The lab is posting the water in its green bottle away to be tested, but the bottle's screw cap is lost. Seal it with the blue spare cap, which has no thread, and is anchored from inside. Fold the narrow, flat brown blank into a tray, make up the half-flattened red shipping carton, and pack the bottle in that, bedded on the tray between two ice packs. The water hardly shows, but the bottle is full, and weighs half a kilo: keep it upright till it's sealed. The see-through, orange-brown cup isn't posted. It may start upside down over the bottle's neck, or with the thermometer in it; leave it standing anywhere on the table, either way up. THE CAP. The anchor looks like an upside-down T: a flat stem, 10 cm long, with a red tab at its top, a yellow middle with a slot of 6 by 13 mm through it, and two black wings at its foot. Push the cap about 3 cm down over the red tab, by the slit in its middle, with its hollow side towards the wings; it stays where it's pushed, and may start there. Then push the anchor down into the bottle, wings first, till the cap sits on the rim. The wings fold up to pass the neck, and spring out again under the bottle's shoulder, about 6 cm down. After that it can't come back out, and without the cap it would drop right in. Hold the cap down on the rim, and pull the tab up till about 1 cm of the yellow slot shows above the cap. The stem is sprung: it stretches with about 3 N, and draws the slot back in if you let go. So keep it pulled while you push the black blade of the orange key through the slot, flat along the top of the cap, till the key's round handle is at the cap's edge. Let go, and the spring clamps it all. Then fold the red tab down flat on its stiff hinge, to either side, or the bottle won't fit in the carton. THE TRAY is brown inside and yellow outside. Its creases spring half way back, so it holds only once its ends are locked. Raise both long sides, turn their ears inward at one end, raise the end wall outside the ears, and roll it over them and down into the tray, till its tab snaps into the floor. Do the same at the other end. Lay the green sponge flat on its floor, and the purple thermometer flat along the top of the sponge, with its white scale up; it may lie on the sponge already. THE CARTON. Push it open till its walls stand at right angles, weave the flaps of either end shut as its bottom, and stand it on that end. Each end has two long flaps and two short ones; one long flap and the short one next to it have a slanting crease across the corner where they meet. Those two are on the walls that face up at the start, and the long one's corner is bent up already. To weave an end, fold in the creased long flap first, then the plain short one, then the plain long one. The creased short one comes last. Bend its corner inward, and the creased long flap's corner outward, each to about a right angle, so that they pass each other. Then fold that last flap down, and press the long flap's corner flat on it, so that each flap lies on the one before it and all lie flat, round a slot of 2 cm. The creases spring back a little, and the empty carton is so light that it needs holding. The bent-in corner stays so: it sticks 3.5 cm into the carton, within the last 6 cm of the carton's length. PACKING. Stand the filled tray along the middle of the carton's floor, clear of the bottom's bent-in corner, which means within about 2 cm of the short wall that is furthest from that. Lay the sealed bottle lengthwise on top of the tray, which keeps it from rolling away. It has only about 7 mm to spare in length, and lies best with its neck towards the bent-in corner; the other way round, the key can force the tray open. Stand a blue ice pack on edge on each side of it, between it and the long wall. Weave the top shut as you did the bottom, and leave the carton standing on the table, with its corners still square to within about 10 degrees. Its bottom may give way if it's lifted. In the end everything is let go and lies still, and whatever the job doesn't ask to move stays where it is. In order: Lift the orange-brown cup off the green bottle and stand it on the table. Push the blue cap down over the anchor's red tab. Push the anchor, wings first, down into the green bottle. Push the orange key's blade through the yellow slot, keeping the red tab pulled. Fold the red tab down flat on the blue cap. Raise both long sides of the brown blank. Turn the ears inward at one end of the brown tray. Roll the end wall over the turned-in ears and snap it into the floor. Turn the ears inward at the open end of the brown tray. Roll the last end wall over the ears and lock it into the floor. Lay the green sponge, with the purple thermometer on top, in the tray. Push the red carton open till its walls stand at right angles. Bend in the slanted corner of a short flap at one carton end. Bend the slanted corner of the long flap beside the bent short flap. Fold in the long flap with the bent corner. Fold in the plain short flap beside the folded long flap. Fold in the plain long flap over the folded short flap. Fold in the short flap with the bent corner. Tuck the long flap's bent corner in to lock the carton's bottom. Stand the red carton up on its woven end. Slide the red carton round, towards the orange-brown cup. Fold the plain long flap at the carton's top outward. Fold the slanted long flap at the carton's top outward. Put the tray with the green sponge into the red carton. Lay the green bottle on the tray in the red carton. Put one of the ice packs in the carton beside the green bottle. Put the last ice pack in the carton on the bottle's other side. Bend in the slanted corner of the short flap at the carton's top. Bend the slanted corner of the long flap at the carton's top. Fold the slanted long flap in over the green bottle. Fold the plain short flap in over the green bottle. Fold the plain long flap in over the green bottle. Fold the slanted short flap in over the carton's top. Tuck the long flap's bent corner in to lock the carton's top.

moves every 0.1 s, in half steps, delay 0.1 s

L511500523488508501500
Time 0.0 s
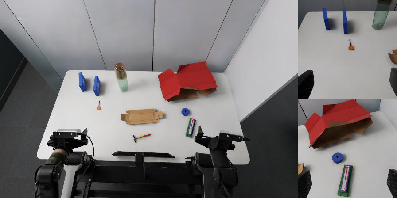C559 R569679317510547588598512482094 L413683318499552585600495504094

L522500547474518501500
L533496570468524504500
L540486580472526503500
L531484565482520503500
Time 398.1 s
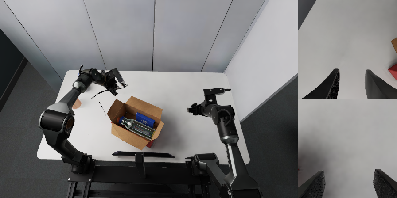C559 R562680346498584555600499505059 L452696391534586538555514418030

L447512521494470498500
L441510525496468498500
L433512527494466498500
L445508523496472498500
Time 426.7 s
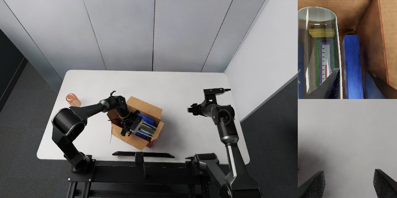C559 R562680346498584555600500505060 L483720330537587468458485411029

L510376502520500463500
L512374509528496455500
L501394514524482467500
L489412519517468483500
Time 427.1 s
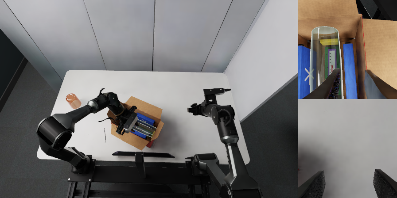C559 R562680346498584555600500505060 L481705329549584475457498410029

L481430525510456496500
L475440529508450502500
L471446529506450504500
L471448529506450504500
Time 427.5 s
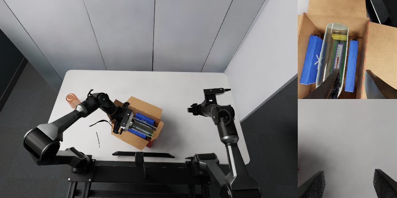C559 R562680346498584555600500505060 L476697331551585488478500403029

L471446529508450502500
L473446529510448500500
L473444529510448496500
L473444527510448494500
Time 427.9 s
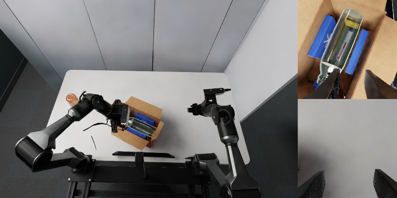C559 R562680346498584555600500505060 L470694335547588503505500400029

L473444525510450492500
L473446527510448492500
L473446527511448489500
L473444527511448487500
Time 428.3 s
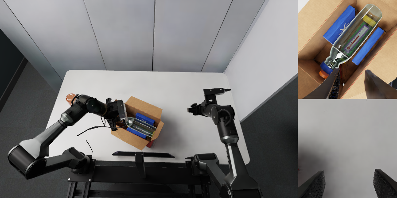C559 R562680346498584555600500505060 L464689338542589517533502406029

L473444525511450485500
L475442523511452483500
L475442523513452481500
L475442523513452481500
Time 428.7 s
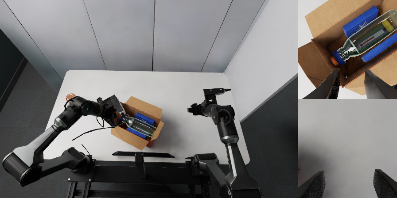C559 R562680346498584555600500505060 L458686341537588530559502419029

L473442523515452479500
L473442523515452477500
L487450517513468481500
L498458510511484485500
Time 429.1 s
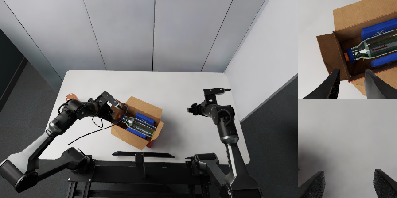C559 R562680346498584555600500505060 L452682344532585542579501438029

L508464506511496489500
L510464504511500489500
L512464503511502489500
L512464503511502489500
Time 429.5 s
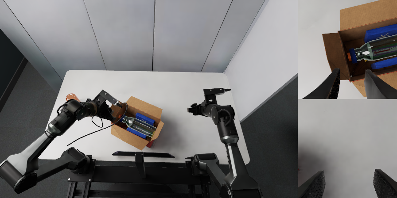C559 R562680346498584555600500505060 L451681344530585543582500442029

L512464503511502489500
L510464504511502489500
L512464503511502489500
L512466503511502489500
L510464504512502491500
L510464504511502489500
L512464503511502489500
L492486500517496487492
L470508497523490483492
L474504499519490483485
L474510501515490487487
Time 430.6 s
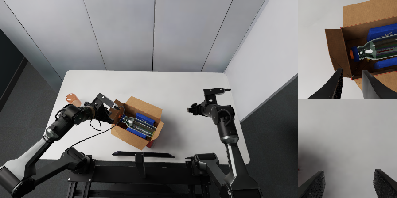C559 R562680346498584555600500505060 L447686343530583547584500445019

L476516503511488489490
L470528501510486492493
L484538505498490498500
L501544512488496505500
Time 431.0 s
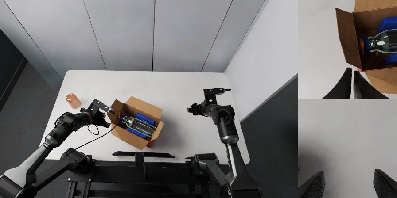C559 R562680346498584555600500505060 L441695341526583549588501452000

L511522515492498502500
L517508525496498500500
L524500533498500500500
L528488541500502498500
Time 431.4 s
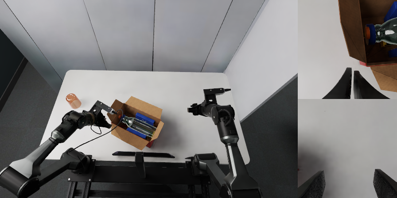C559 R562680346498584555600500505060 L440703342521589541589500454000

L532476546504502496500
L536468544510506500500
L536462542516510503500
L538460534524516507500
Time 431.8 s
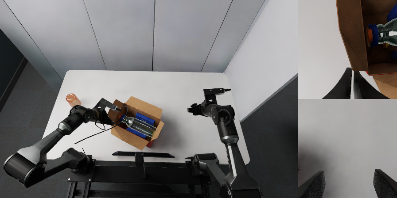C559 R562680346498584555600500505060 L442706345517592535588502453000

L537458528529520511500
L537458524531522511500
L537458524531522513500
L539458522527520513500
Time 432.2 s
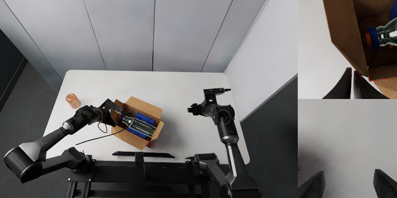C559 R562680346498584555600500505060 L444705347511590542582516444000

L539460518523520515500
L537462514519520517500
L535464512515520519500
L537466512515520519500
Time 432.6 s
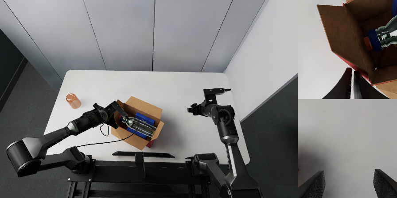C559 R562680346498584555600500505060 L447704348503588548571532437000

L541466510515520517500
L543468512516514497500
L545468514517506477500
L549472518514502467500
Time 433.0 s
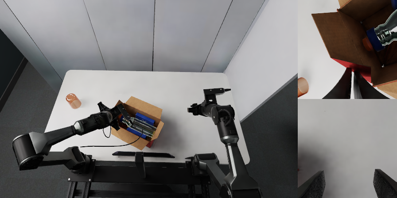C559 R562680346498584555600500505060 L449703348497585552561543433000

L551476518512502467500
L543474516509502474500
L533474510507502480500
L516456505511502479500
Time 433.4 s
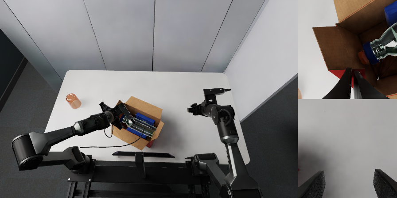C559 R562680346498584555600500505060 L454703350506583555565539434000

L506438500515500475500
L500420496519500469500
L498414494520500467500
L502432498517502473500
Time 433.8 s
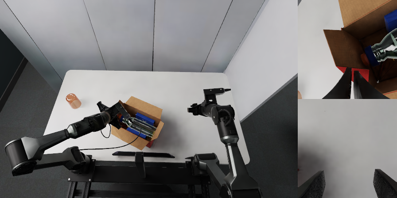C559 R562680346498584555600500505060 L453698349512580559568537436000

L508454500511502481500
L512468501507502488500
L514470501505502488500
L514470503505502488500
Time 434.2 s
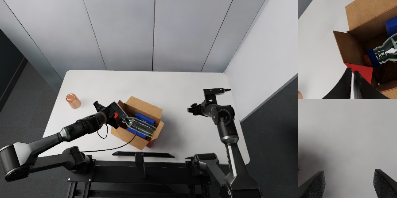C559 R562680346498584555600500505060 L452694348516577562570536438000

L514470503505502488500
L514468503505502488500
L514468503505502488500
L516470503505502488500
L516470501505502488500
L516468501505502488500
L516468501505502488500
L514470503505502488500
L507482488491498482500
L501494472479494475500
L500504460470492469500
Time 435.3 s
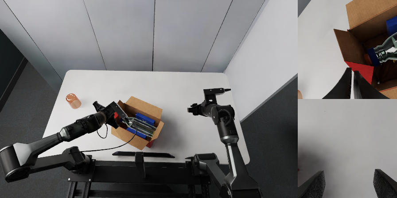C559 R562680346498584555600500505060 L451695348516579560571533438000

L500508454468492466500
L500510452470490463500
L500508452474488459500
L500512450480486457500
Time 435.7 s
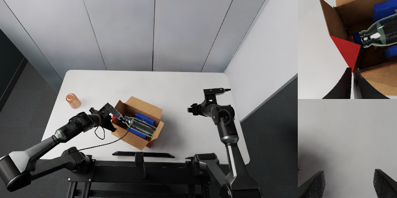C559 R562680346498584555600500505060 L447701340523587544579510439000

L497514448484482455500
L500516452488480457500
L500514460488480459500
L509514482484480465500
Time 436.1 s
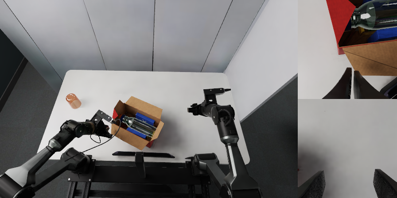C559 R562680346498584555600500505060 L444709329535588533585485450000

L518516497479484471500
L527516513473486477500
L529520521469486481500
L531522527467486480500
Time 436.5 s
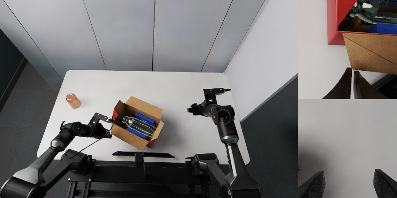C559 R562680346498584555600500505060 L445716326543588523587466464000

L534518534469484477500
L536510540475484471500
L538502544482484467500
L534494542490486460500
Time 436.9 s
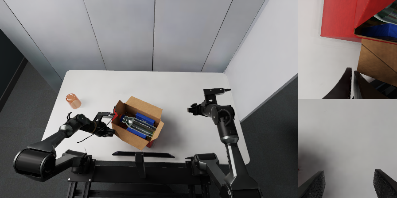C559 R562680346498584555600500505060 L448724327550587505586452483000

L532486540498486454500
L530482537504484452500
L528482533508482452500
L526482533512480453500
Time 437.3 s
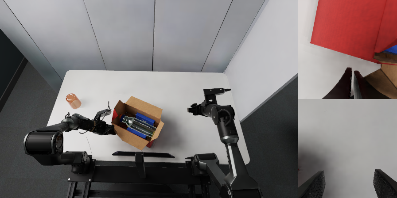C559 R562680346498584555600500505060 L451726330566575505575434496000

L526482533514478453500
L503476518521494479500
L478468503528508505500
L466464492531520523500
